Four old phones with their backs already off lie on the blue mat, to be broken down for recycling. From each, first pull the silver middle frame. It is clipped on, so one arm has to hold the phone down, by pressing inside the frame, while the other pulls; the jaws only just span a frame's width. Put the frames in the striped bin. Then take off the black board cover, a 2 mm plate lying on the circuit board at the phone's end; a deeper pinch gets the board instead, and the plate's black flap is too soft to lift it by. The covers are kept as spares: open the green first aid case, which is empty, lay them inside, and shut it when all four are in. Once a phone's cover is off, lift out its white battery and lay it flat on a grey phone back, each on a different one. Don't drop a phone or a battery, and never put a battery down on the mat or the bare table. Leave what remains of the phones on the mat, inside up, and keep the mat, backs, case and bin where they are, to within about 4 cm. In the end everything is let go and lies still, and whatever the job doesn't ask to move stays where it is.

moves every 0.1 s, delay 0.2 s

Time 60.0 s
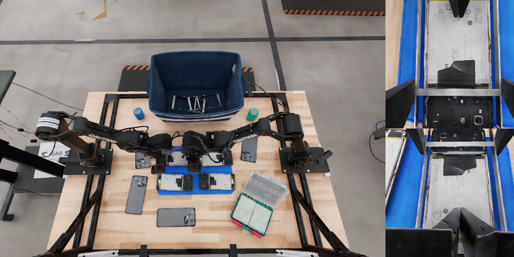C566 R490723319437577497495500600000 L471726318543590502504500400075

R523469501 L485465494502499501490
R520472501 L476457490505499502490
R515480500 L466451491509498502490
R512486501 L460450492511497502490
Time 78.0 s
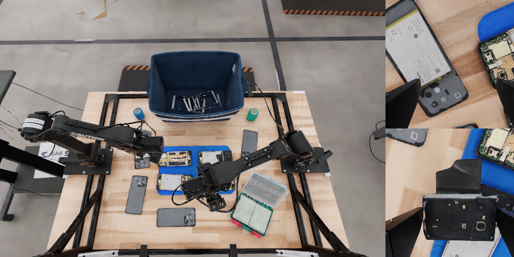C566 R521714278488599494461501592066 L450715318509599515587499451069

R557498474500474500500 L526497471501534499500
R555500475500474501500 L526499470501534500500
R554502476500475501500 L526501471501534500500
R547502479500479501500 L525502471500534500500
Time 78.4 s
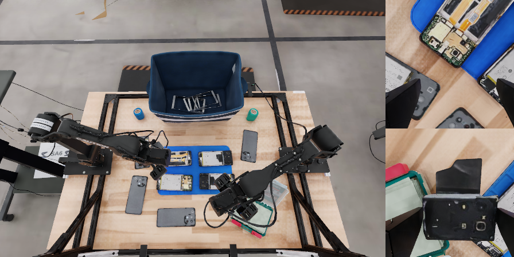C566 R543712268491599490430501572066 L460714306515598510556500417069

R540502482500482500500 L525503472500533500500
R528501488500487500500 L522503476501528500500
R520501491499491501500 L519503479501524500500
R509500495499496501500 L514502484500517500500
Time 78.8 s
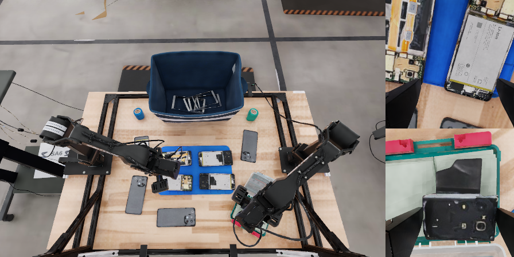C566 R560713260495599489414501551066 L469716295517598502513499401069

R503499498 L510501489500512500500
L505500495500506500500
L502500499
hold
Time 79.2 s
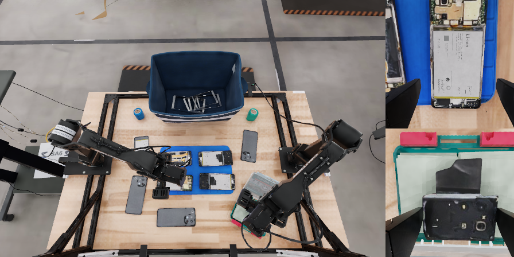C566 R562714259494599488412501548066 L473717291517599499495499400069

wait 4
R499508499 L502508499
R499518500 L504517499
R500524500 L504524500
R501524500 L505525500500500499500
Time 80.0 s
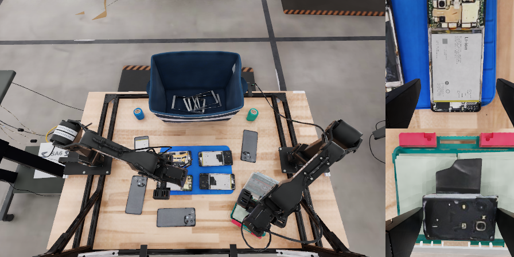C566 R562716259494599488412501548066 L474720291517599499495499400069

R501522500 L504520500
R501521500 L503514500
R500518500 L502509500
R500516501 L501507500
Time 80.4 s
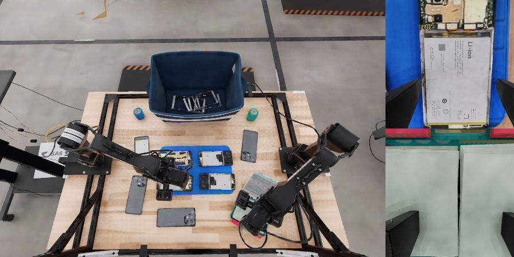C566 R562725259494599488412501548066 L476728290518598498495499400069

R501509500501500499514 L500505500
R501503500501500499511 L500502500
R500500500500500500507 L500500500500500500486
L500500500500500500486
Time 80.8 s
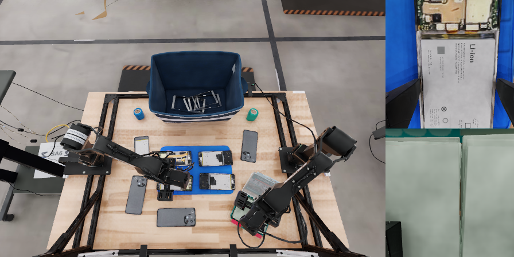C566 R562729259494599488412501548077 L476730290518598498495499400069

L500500500500500500492
L500500500500500500492
L500500500500500500492
hold
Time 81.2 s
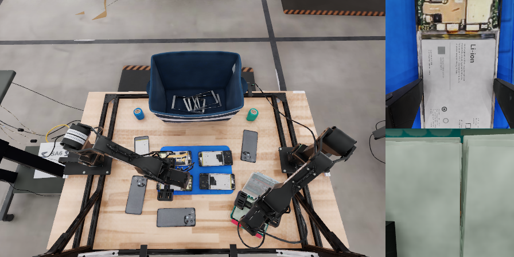C566 R562729259494599488412501548077 L476730290518598499495499400063

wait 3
R500491500 L499490500
R500482500 L499481500
R498467500 L495475498500507499490
R498458502500502500500 L488476496501515499490
R486460509500509500492 L479482492501525500490
R477468516500516500492 L474488491500531500490
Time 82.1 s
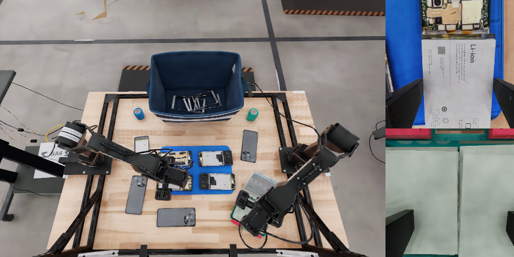C566 R562717260494599488413501549077 L474721290518598497486500401063

R463480526499525500495 L471492490500535500490
R455488531499530500500 L470492489500535499490
R450496535500533499500 L469494489501535499490
R450499535500533499500 L469496490501536499490
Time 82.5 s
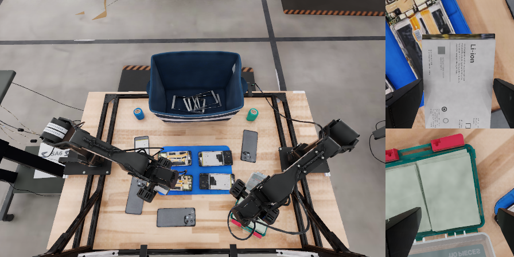C566 R548708269491599490432501574069 L463717286515598490443500418063

R450504535500534500500 L469499490501536500490
R451508535499534500500 L469500490500536500490
R455511532499531500500 L470502490500535500490
R459512528500527500500 L470503490500534499490
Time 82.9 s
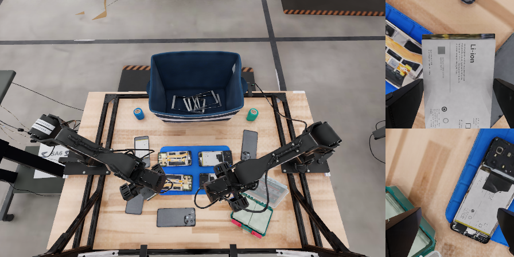C566 R528710283488599496474500596069 L450716282509598484411500455063

R471518518500518500500 L474504491500530499490
R481524511500511499500 L477504492500526500490
R490524504500504499500 L484502494500518500490
R494519501 L488502496500513500490
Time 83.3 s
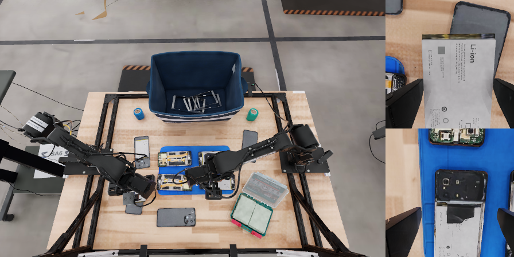C566 R516718291488599500501500600069 L439718278501598481400501497063

R498510500 L494501499500506500490
R500504499 L498500500
hold
hold
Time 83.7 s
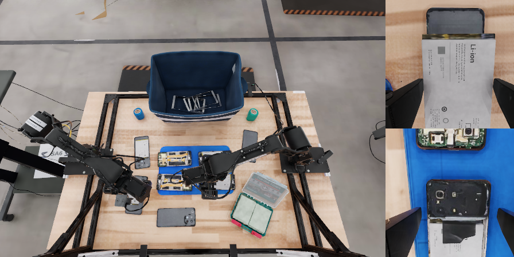C566 R515723292488599500503500600069 L436718277499598481400500509063

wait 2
R497506500 L500507496
R495512500 L501514491500501499490
R495514501 L501521489
R497513500 L501525489
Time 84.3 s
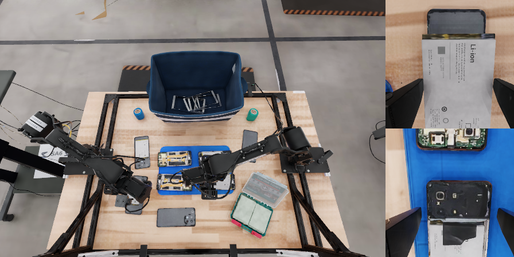C566 R514725291488599500503500600069 L437720276499598481400501509063

R499510500 L500521494
R499508500 L500516498
R500504500 L500511501
R500502501 L500509501
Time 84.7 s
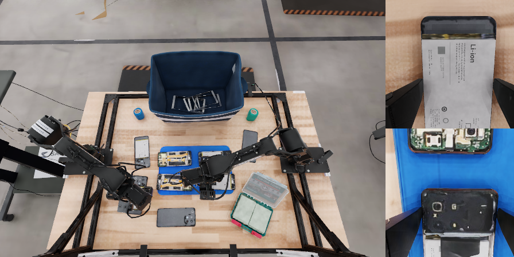C566 R513729292488599500503500600069 L436729273500598481400501509063

R501501500500500500491 L500505500
R500501500500500500491 L500502500
R501501500500500500494 L499501501500501500514
R501501500500500500495 L499501501500501500506
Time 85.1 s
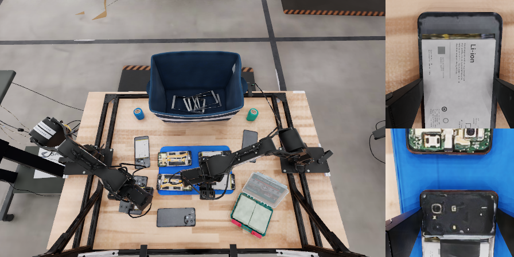C566 R513729292487599500503500600066 L437731273500598481400502509063

R501501500500500500495
R501501500500500500505 L499501501
hold
hold
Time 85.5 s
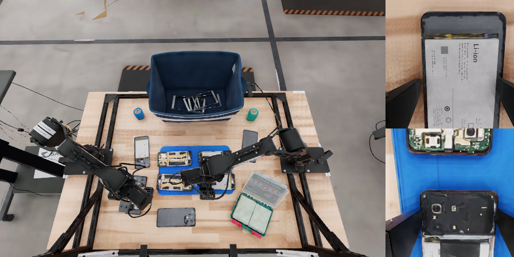C566 R513729292487599500503500600066 L437731273500598481400502509069

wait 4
R500489499 L499490500
R500478500 L500480500
R509472492500494500500 L509473502500495500500
R520471486500487500500 L518471503499491499500
R534474474500476501500 L536477506497482498500
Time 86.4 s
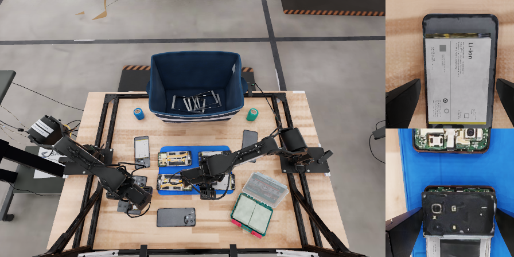C566 R515723291488599500501500600066 L437725273499598481400501509069

R544477467500469501500 L549483509495475497500
R551483462500466501500 L559486512495469497500
R552487461500465501500 L562486511495468496500
R553493460501465501500 L563489512495468496500
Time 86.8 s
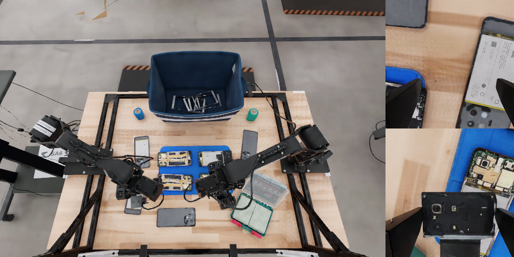C566 R531713278489599494462501592066 L455717277509597478403504477069

R552497460501465501500 L563491513495468496500
R547502466500470501500 L564493513495467496500
R540503470500474501500 L564495513495467496500
R528502478500482501500 L564497512495468496500
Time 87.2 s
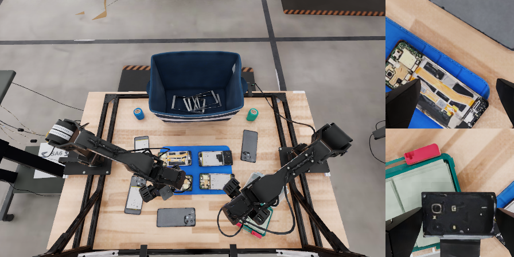C566 R552712263493599490424501565066 L480714281524595480424506436069

R520501485500487500500 L563499513495468497500
R508500493499494500500 L563501514495468497500
R502500497 L562502513495468496500
R498499500 L554502511496473496500
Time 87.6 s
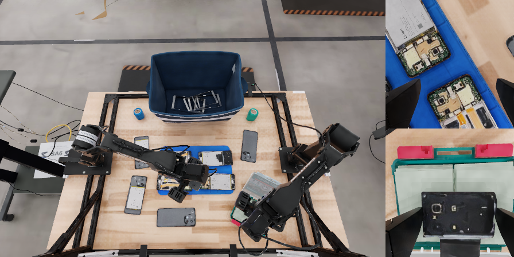C566 R561713256495599489412501548066 L506715286535593488459503409069

R499499500 L545503510496477497500
L533501507497483498500
R499498500 L523501505498488499500
R498498500 L511500502499494499500
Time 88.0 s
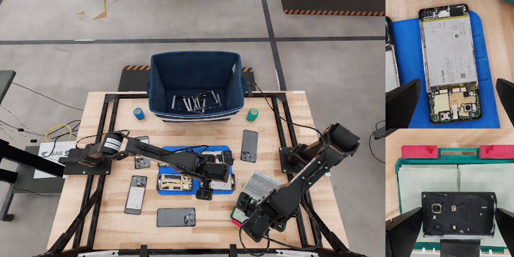C566 R561713256495599488412501548066 L524717290541591497492500400069

L504499501
hold
L501498500
hold
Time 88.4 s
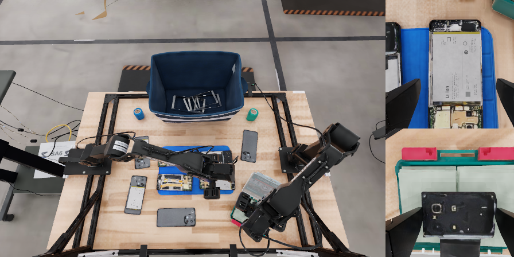C566 R560713256495599488413501548066 L527718291541591498497500400069

hold
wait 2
R501509500 L504508500
R500518499 L507516500
R500523499 L509522499500500501500
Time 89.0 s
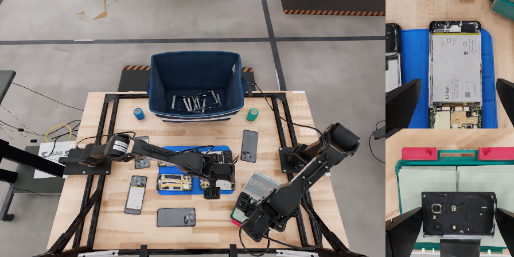C566 R560714256495599488413501548066 L528718291542591498497499400069

R500524499 L510524500
R500522500 L509518500
R500520500 L507513500
R500516500 L505508499
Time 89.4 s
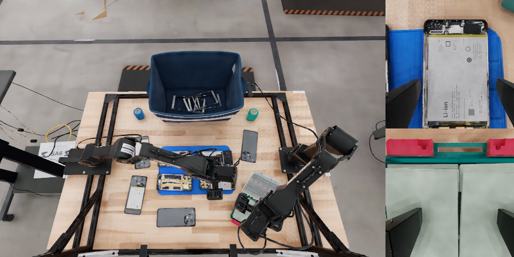C566 R561723256495599488412501548066 L531727291541591498497499400069

R500514500 L503506500
R499508500501500501514 L502503500
R499503500501500501511
R499500500500500500507 L500501500500500501486
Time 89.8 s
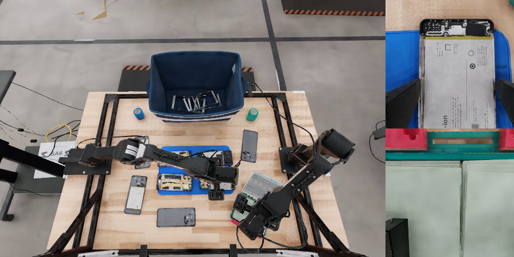C566 R561729256495599488412501548069 L532730291541591498497499400069

L500500499500500500486
L499500500500500500492
L499501501500500500492
L500501500500500501492
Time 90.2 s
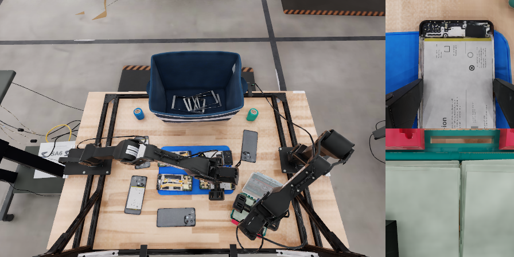C566 R560729256494599488412501548077 L532730291541591498497499400063

hold
hold
hold
hold
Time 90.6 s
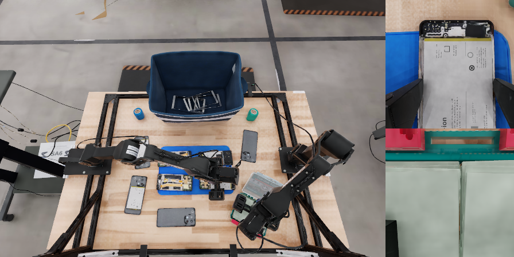C566 R560729256494599488412501548077 L532730291541591498497499400063

R500490500 L499490500
R500478500 L499481500
R499462504500501501500 L493474494
R498451506500503501500 L485473489
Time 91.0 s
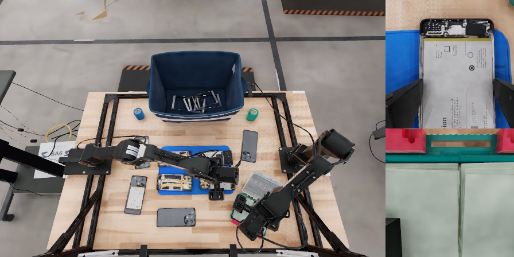C566 R560725256494599488412501548077 L532727291540592499497500400063

R493454524500511500492 L469481479
R489463541500518500492 L457486472500499499490
R485474555500525500495 L450491466
R484479559499527500500 L448491465499498499490
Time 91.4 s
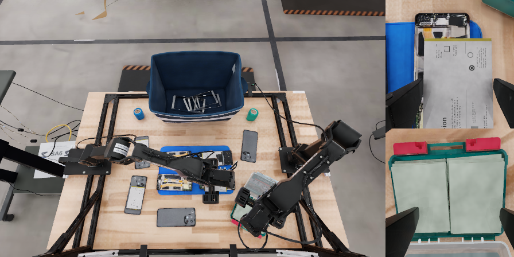C566 R558707265493599489420501560070 L521719283540592499497500400063

R483490563500529500500 L448494465
R483498564500529500500 L448496465499498499490
R483510563500529500500 L448500465
R483518563500529500500 L448502465500498500490
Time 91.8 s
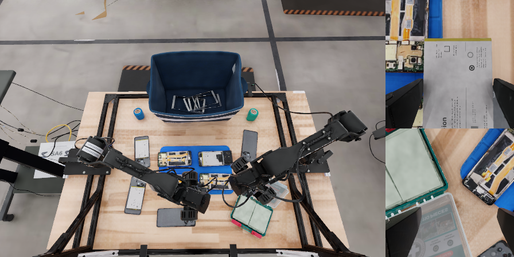C566 R551702289489599493449500586069 L499717269541591499499499400063

R484523558500527500500 L455502470
R485525555500526500500 L462502475
R488528539500518500500 L474501482499499499490
R491530525500511500500 L481501487
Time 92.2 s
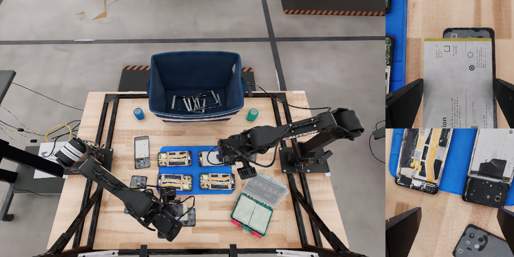C566 R545710313487599498485500599069 L480718257540591500501500400063

R494527509499505500500 L491500493
R496523503 L498498498
R498513499 L502497500
R500504500 L502498499
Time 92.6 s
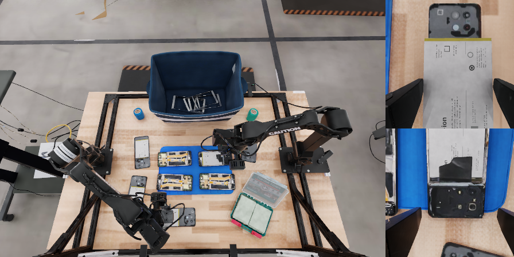C566 R542721319486599499496500600069 L475718254541591500502499400063

L501498499
L501498499
hold
hold
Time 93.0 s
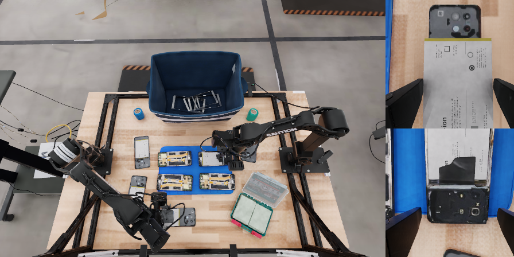C566 R542722319487599499496500600069 L475718254541591500502499400063

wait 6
R499508500 L503507501
R497514499 L508514501
R498516499 L509522501
R498513500 L509524500
R498509500 L505522500
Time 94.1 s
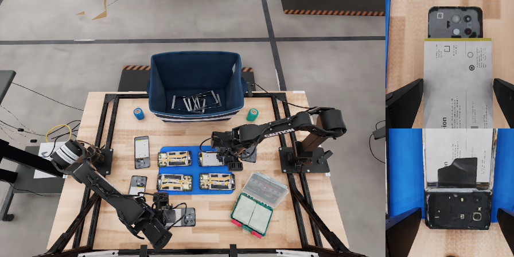C566 R541726319486599499496500600069 L478722254542591500502499400063

R499507500 L501516500
R500504500 L499511501
R501502500 L499508500
R500501500501500499491 L500504500
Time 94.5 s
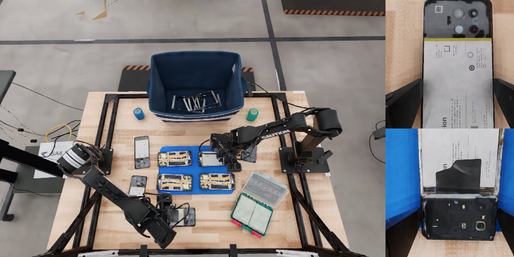C566 R541729319486599499496500600069 L479729254542591500502499400063

R500501500501500499491 L499502500
R500501499500500500494 L500501500500501500514
R501501500500500500495 L500501500500501500506
R501501500500500499495
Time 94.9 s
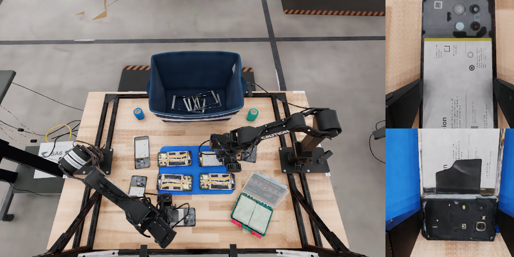C566 R541729319487599500495500600066 L479730254542591500502499400065

R500500500500500499505
hold
hold
hold
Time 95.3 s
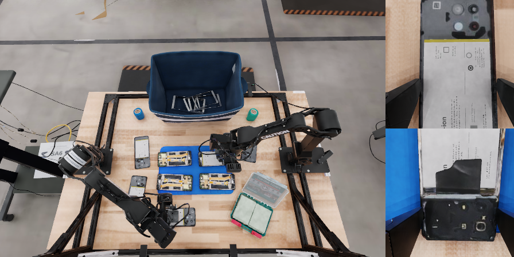C566 R541729319487599499496500600066 L479730254542591499501499400069

hold
R500490500 L499491500
R500480500 L499482500
R499470489500495501500 L495469505500500501500
R500467478500490500500 L491462511500500502500
R498466460500483501500 L480460521501500504500
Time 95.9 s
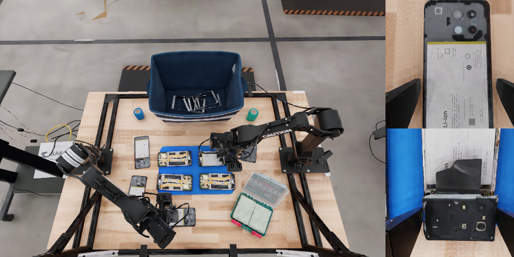C566 R541723318488599499494500600066 L478724254541591499501499400069

R498468449500478501500 L472460529501500505500
R503472441500474500500 L467461535500501506500
R507474441500473500500 L467463536500500506500
R516484440500472500500 L465467538500500506500
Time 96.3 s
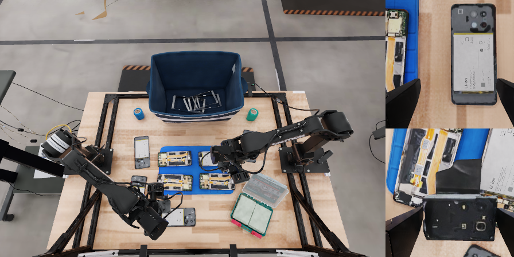C566 R540710299488599496466500594066 L469707265535594500501500400069

R522493440500471501500 L463471540501500507500
R530504444500472501500 L461478542500500507500
R534509447500473500500 L459483543501501507500
R532512457500477500500 L459491543501501506500
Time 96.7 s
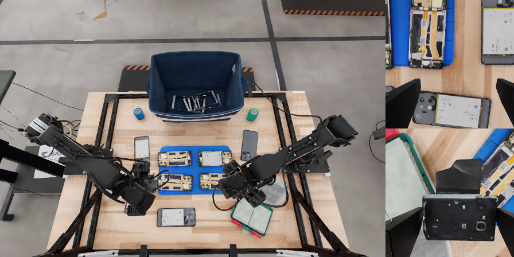C566 R549707276491599492432500573066 L455694281527596500501500400069

R529512464499481500500 L459495543500501506500
R521510475499487500500 L465499537500500505500
R514506482500490501500 L470501532500500505500
R507503492500495500500 L478502522500500503500
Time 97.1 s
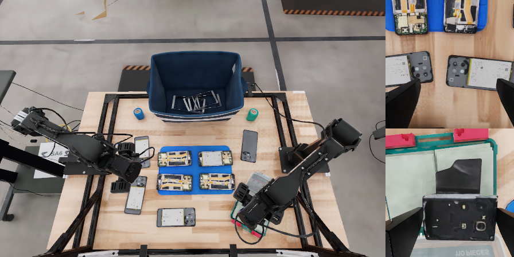C566 R560712261494599489414501552066 L439691298519598500500500400069

R502501497 L485501516500500502500
L493501507
L498500503
hold
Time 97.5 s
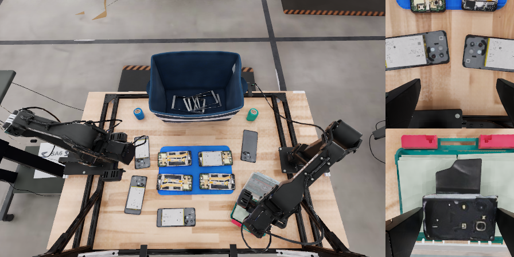C566 R562713259495599489413501548066 L433692305516599500501500400069

hold
hold
R500508500
R501517501
R501523501
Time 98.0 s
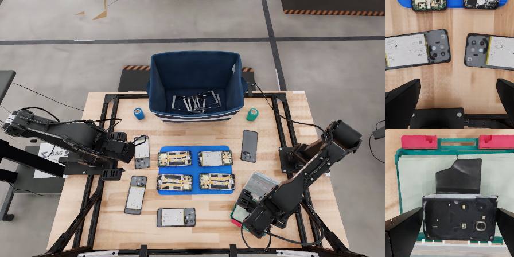C566 R562713259494599488412501548066 L433692305516599500500500400069

R500523500
R500522500
R500520501
R500517500
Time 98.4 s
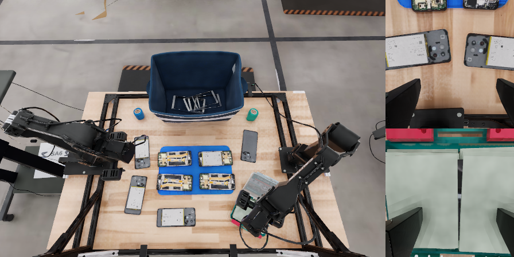C566 R562722259495599488412501548066 L433691305516599500500500400069

R500514500
R500508500500500501514
R500503500500500501511
R500501500500500500507
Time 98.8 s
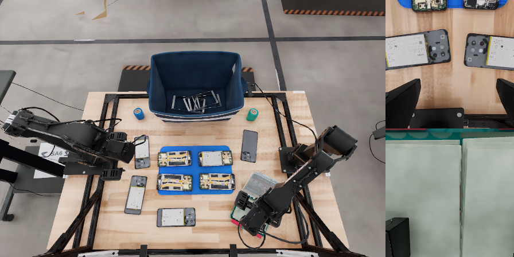C566 R562728259494599488412501548069 L433691305516599500500500400069

hold
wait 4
R500490501
R500481500
R500466500
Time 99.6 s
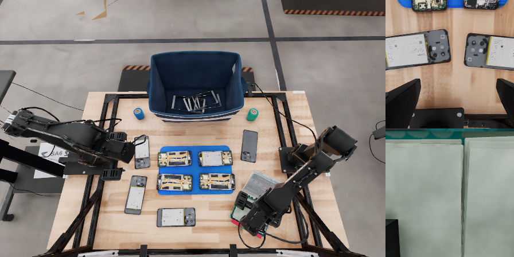C566 R562727259494599488412501548077 L433691305516599500500500400069

R501457502
R505452511500500501460
R511454521500500501460
R518458533499500501460
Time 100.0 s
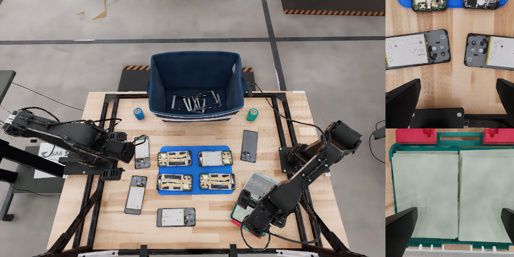C566 R563711260494599488412501548064 L433691305516599500500500400069

R522462540498500500460
R524465543498500500468
R524465543498500501484
R524476543
